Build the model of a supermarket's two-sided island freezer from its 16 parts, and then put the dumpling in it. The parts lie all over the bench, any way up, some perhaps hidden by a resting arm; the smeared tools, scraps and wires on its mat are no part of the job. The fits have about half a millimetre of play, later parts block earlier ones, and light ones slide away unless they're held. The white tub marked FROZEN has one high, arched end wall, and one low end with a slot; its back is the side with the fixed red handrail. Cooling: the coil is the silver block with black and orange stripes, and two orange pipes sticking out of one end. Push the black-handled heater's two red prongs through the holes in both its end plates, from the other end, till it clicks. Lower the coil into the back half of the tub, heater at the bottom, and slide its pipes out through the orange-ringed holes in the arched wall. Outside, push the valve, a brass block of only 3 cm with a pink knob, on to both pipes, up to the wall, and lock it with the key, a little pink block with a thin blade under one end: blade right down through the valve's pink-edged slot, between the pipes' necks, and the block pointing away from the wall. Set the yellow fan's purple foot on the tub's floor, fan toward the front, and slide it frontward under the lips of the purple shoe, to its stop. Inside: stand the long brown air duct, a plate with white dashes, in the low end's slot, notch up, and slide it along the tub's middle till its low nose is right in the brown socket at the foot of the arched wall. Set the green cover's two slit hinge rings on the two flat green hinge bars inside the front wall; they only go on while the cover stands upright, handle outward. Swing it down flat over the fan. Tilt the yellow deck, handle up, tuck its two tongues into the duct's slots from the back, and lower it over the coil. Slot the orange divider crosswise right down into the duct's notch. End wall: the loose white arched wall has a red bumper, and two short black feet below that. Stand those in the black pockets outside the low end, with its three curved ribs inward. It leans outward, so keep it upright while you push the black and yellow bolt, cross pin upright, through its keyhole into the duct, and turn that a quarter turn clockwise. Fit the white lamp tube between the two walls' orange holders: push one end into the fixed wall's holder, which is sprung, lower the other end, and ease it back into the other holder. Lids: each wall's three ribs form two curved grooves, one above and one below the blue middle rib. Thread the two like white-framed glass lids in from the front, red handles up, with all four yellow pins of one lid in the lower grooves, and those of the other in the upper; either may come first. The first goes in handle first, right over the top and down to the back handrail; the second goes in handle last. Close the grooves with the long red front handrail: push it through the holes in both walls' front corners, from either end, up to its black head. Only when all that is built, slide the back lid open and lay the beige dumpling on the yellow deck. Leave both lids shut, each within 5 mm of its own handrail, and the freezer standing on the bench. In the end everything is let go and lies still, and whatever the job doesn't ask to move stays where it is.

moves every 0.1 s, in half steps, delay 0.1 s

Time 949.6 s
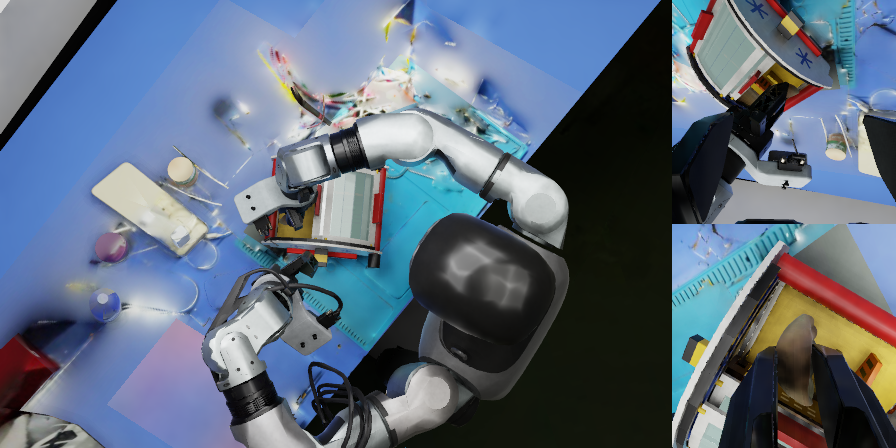C580 R491778306489594468467527590017e531720321 L490750280510591540422532446073e492708225

R503520501
R503516501
R502514499
R503514501
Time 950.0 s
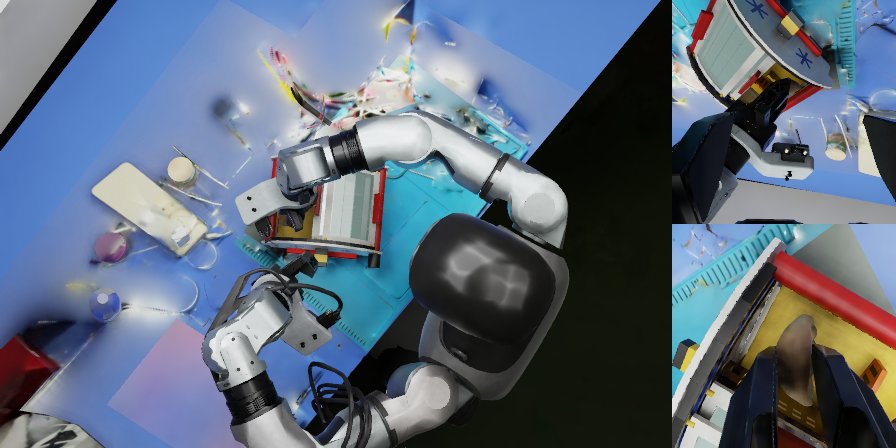C580 R491781306489594468467526590017e531722321 L490750280510591540422532446073e492708225

R503516501
R503516501
R503514501
R503514501
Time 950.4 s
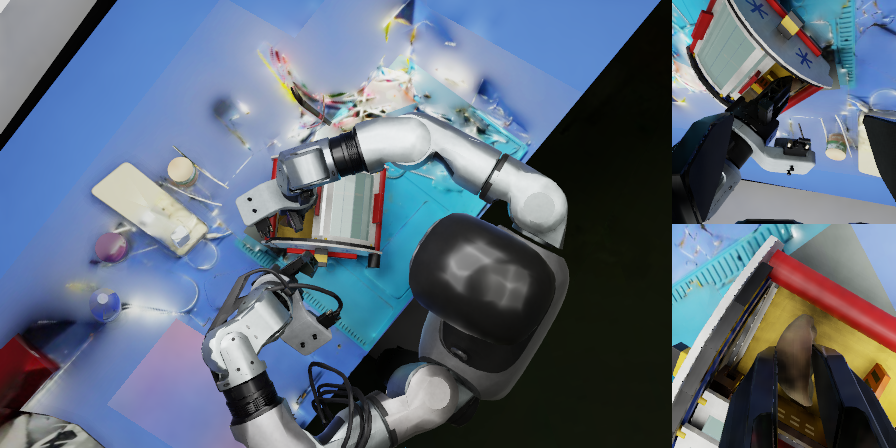C580 R491783306489594469467526591017e531723321 L490750280510591540422532446073e492708225

R503514498
R505514497
R504514499
R504514499
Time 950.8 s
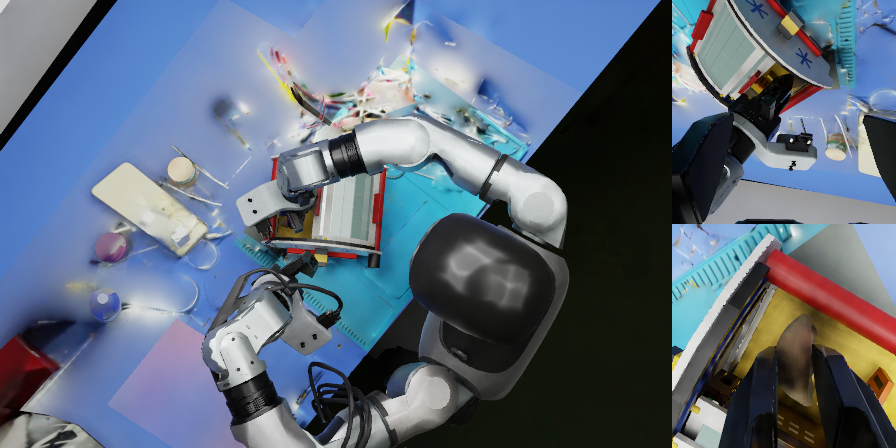C580 R491784306489594469467526591017e531724321 L490750280510591540422532446073e492708225

R503512501
R503512498
R504512499
R504514499
